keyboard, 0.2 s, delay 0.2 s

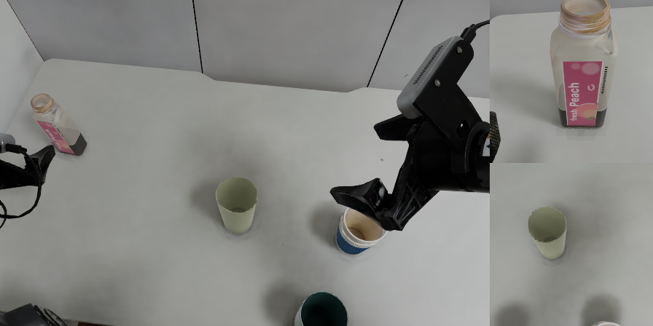R 140 385 230, -57 71 42, 59 0 81, 99. L -397 576 370, 17 45 88, 98 -1 -19, 99. Camera 717, 0 86 51, 100 0 0

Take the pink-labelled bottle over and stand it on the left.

-
